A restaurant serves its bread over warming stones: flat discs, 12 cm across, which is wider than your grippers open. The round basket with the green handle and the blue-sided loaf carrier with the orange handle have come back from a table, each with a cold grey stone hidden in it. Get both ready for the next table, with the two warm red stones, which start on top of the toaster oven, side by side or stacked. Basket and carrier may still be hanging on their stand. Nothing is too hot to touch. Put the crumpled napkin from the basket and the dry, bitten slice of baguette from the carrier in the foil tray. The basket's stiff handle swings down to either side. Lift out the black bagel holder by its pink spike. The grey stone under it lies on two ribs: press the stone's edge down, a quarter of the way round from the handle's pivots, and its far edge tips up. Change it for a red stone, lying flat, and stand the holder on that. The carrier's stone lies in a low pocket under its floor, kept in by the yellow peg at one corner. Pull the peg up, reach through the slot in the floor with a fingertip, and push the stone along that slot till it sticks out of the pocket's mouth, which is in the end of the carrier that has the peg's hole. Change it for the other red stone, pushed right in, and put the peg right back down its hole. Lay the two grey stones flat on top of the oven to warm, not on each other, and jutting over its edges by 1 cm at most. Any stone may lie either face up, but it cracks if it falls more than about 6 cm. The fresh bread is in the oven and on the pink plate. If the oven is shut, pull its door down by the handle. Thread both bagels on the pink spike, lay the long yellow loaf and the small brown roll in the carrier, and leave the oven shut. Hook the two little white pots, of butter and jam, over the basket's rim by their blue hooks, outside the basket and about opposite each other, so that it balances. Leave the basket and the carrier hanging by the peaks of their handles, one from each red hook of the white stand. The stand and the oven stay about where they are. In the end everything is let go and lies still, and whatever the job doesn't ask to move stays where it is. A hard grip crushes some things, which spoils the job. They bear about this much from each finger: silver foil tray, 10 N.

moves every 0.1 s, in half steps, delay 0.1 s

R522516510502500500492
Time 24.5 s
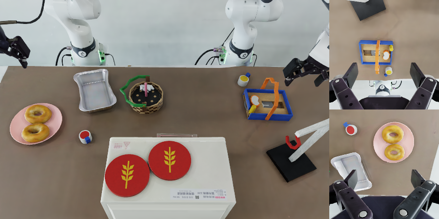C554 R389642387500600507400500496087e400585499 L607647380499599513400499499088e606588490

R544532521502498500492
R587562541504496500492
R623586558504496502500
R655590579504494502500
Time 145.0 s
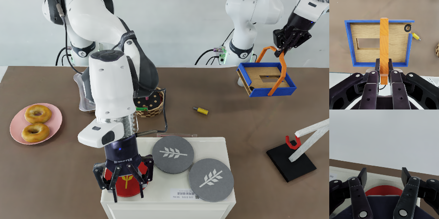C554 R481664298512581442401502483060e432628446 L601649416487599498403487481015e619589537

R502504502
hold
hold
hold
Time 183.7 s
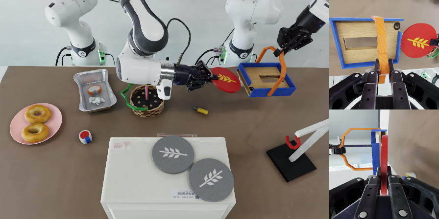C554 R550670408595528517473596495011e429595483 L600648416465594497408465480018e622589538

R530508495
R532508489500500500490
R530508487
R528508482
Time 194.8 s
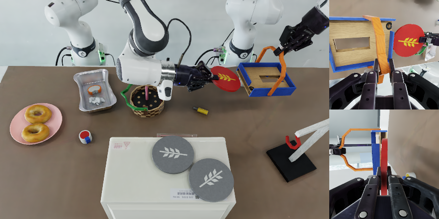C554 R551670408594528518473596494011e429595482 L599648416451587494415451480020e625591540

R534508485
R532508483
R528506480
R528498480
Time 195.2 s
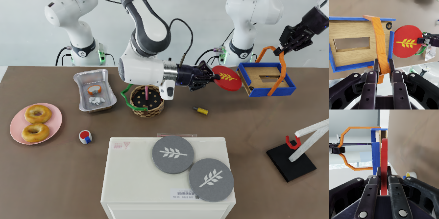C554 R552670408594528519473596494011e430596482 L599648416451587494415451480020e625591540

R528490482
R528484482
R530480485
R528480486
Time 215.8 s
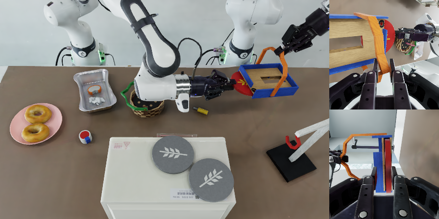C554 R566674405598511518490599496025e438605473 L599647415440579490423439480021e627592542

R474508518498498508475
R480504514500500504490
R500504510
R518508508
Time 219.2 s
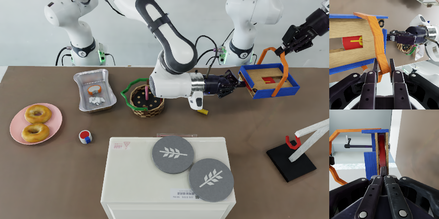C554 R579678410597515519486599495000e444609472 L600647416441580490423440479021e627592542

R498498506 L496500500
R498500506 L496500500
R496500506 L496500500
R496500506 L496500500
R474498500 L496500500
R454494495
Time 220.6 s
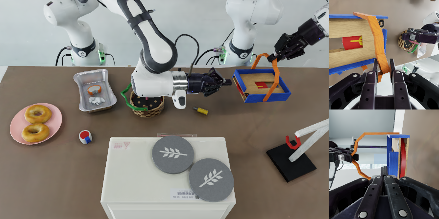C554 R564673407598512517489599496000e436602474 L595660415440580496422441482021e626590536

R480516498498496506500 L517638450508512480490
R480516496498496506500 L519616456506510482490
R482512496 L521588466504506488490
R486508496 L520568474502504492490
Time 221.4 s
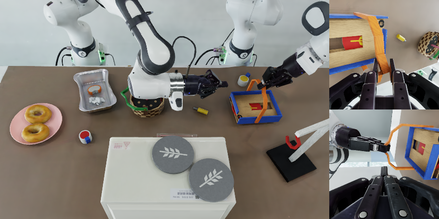C554 R561675407597514519487599494000e435602474 L595684409447584504416448485021e621586519

L518532488
L518524488
L518518488
L518514486
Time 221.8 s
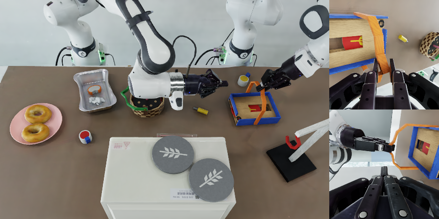C554 R561675407597514519487599495000e435602474 L595687410447584504416448485021e620586518

L520514486
L520514486
L518514488
L512510492
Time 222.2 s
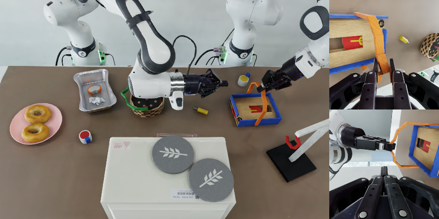C554 R561675407597514519486599495000e435602474 L596688409447585503416448485021e620586518

L508504494
L504498494
L504498496
L504498498
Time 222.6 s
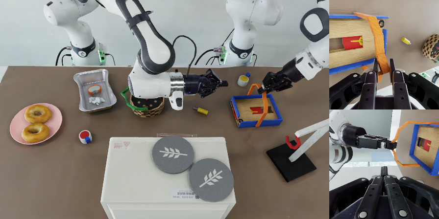C554 R561675407597514519486599495000e435602474 L597689408448585503415449485021e620586517

hold
hold
hold
hold
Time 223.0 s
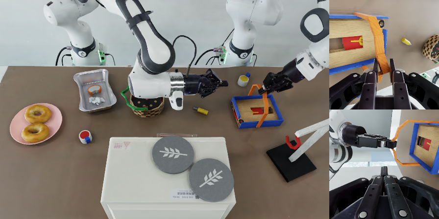C554 R561675407597514519486599495000e435602474 L597689408448585503415449485021e619586516

L500498504
L500498504
L500498504
L500498504
R478496490500502502500 L500498504500500500525
R454492481498504506500 L500498504500500500525
R407482464498506510500 L500498502500500500525
R367470454496508514500 L500500504500500500517
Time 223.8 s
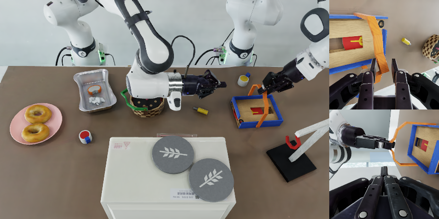C554 R557675405597518518483598494000e432600475 L597688407448585503415449485041e619586516

R335460445496510516500 L514480504
R321456445496512516500 L528458504
R319454449496512516500 L546428503
R323458455496510516500 L558408501
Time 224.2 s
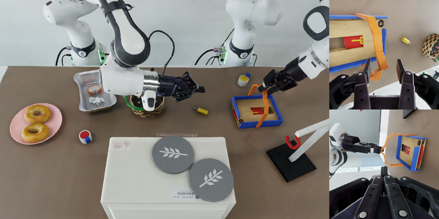C554 R531670393595529511472596492000e422594480 L600684407448586504415449487046e620586517

R329460457498508516500 L542416503496502500500
R333462457498506516500 L522434504494506500500
R333462453498506516500 L464464507484532498500
R335462451496506516500 L416488509474556498500
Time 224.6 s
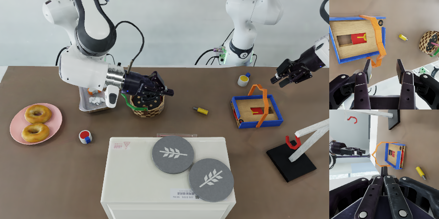C554 R504665384592539504461592491000e412590485 L605672407449586504414449493046e620586519

R337462451496508514500 L362502508460584497500
R339462451496508516500 L330510509450604495500
R355466456496506514500 L328532509444614497500
R371466456498504512500 L338554511442618499500
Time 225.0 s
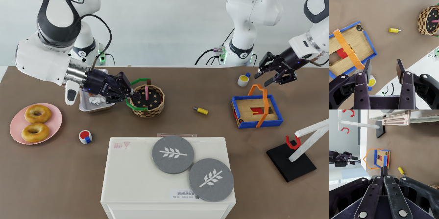C554 R480661377588547498453588491000e405588489 L586671407453588509420453537046e620586518

R407472464498502510500 L368592512444620501500
R435478469498500508500 L392624506448622501500
R470486479 L414660503450624501500
R492490490 L426682497452624501500
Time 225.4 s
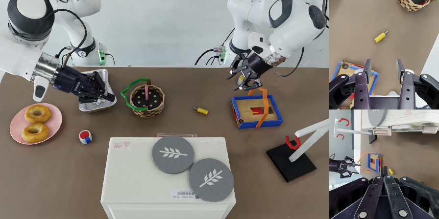C554 R463657372585552494448585492000e402587490 L563684410460591512471475592046e616586512

R504492494 L434682493458614501500
R506494494 L440674493462604501500
R506494494 L456636491470578501500
R506494494 L468604491478558502500
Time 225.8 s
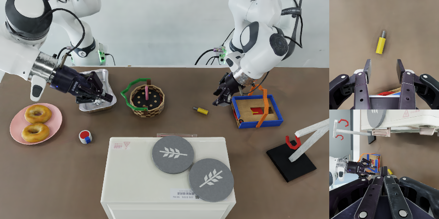C554 R463657372585552494448585492000e402587490 L554706410467593515522492597046e607586501

R504496494 L482562492486532502500
R502500492 L490530492492514504500
R502504492 L494510490494502504500
R500508492 L494504490496498504500
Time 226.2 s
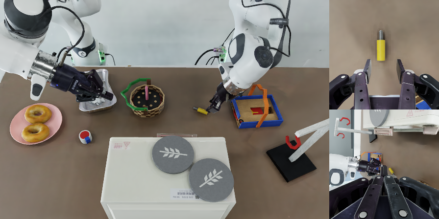C554 R463655372585552495448585491000e402587490 L552715410471594516541498591046e599587495

R502508494 L494504492496498504500
R500504496 L494506492496498504500
L496506496
L498508498
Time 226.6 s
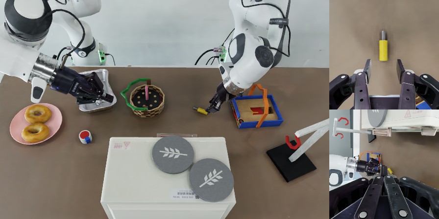C554 R463657371585552496447585491000e403588489 L551715409469594514541500591046e599587495

R500496502 L500510502
L502510504
L502508504
L500504502
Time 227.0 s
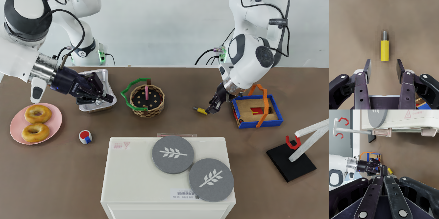C554 R463656371585552496447585491000e403588488 L551716409469594514541500591046e599587495

hold
hold
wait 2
L494520502
L488542506
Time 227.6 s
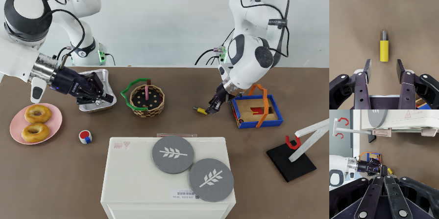C554 R463656371585552496447585491000e403588488 L551716409469594514541500591046e598588494

L484556508
L484564510
L486548506
L490528502
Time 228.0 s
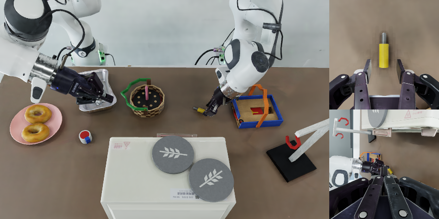C554 R463656371585552496447585491000e403588488 L549724410468594513541501591046e595589492

L494510500
L494498498
L494494498
L494494498
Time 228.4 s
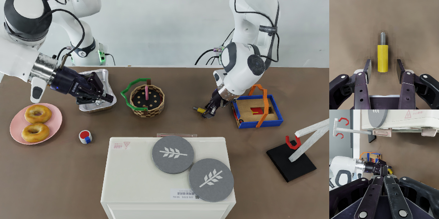C554 R463656371585552496448585491000e403588488 L549726411469594514541500591046e592589491

L494494498500502502460
L496496498500502502460
L498494496500502502460
L502496498502500502470
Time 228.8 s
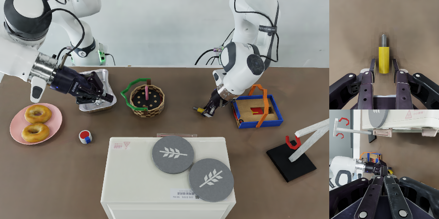C554 R463656371585552496448585491000e402588489 L548725410469594513541501591017e593589491

L502500500502500500484
L502500500502500500484
L502476502502500500484
L502450502
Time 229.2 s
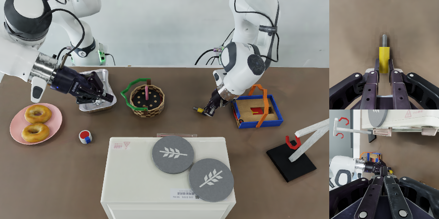C554 R463656371585552496448585491000e402588489 L548725410469594513541501591017e593589491

L504418502500500498490
L508390506500500496490
L522374504492498478490
L536370503485498462490
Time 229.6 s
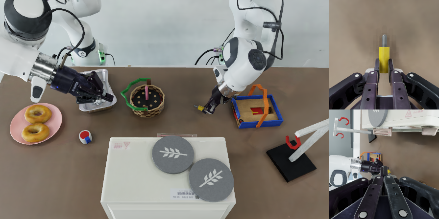C554 R463656371585552496448585491000e402588489 L548715408472595512543501590017e598588495

L550376497477496446490
L556384493471496436490
L566408485469496431490
L574428477467494431490
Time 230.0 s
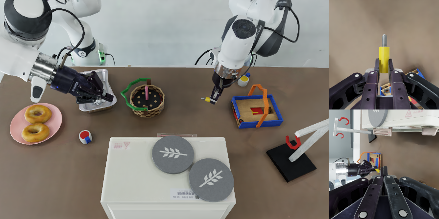C554 R463656371585552496448585491000e402588489 L555698406502600499544500590017e605585504

L587456467465494429490
L597476460465494425490
L599488458463496421490
L593498456461496419490
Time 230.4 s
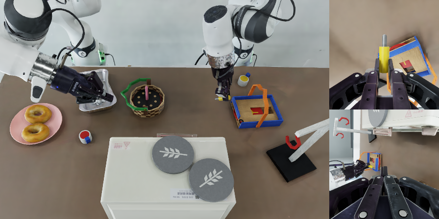C554 R463656371585552496448585491000e402588489 L568692402538591483543499590017e604585505

L579508455459496419490
L569516457459498419490
L557518461461498423490
L549516463463500427490
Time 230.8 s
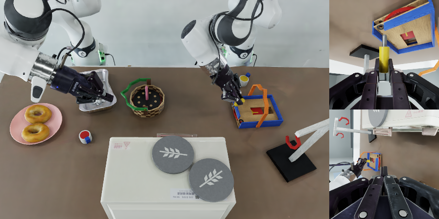C554 R463656371585552496448585491000e402588489 L580693398571564470542497591017e595587499

L533516467467500441490
L521516466471502453490
L507518470478502472490
L498518474482502482490
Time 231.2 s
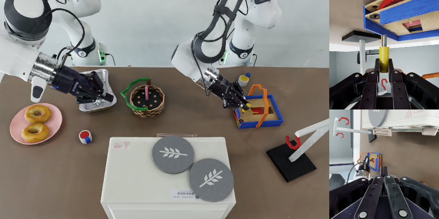C554 R463656371585552496448585491000e402588489 L586699397584541465540495591017e586591491

L494506476486502490490
L494492478486504492490
L494484480486504494490
L494482482486504494490
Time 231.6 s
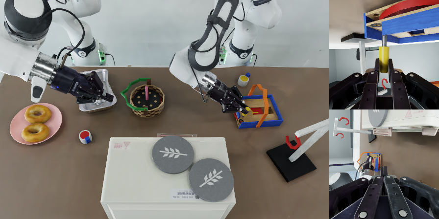C554 R463656371585552496448585491000e402588489 L586702396585539465540495592017e583593488

L494482484488504496490
L494484484488504496490
L494496488490504496490
L496510492494502496490
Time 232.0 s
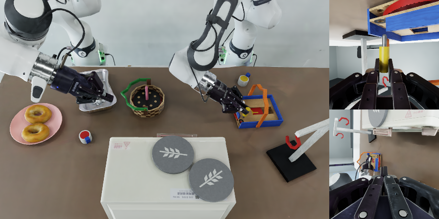C554 R463656371585552496448585491000e402588489 L586700394585537463541498591017e582593488

L500522496
L502528496
L502522496
L500514494
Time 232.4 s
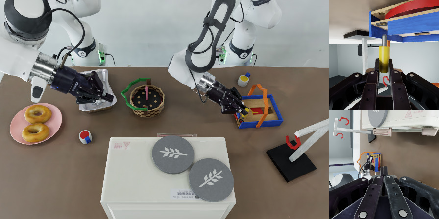C554 R463656371585552496448585491000e402588489 L585702395586536462541498591017e581594487

L500508494
L498504494
L500502494
L500504494
L500504496
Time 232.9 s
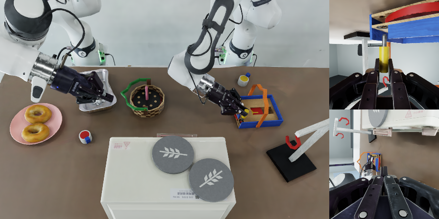C554 R463656371585552496448585491000e402588489 L585703394586535462541498591017e580594486

L500504498
L498504498
L498504498
hold
